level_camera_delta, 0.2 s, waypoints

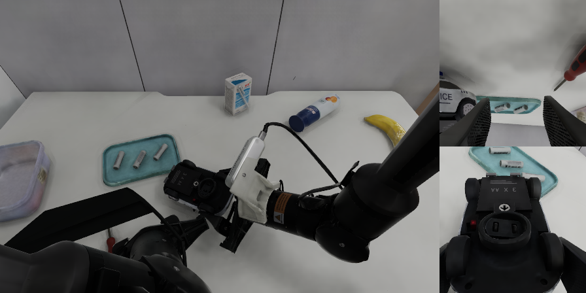R -4 396 231, -73 48 49, 43 -24 87, 80. L -112 396 150, -31 77 56, -87 1 -50, 45. Camera 465, 0 75 66, 100 -1 0

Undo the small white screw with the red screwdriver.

R500500500500500500459 L478500488500501500499
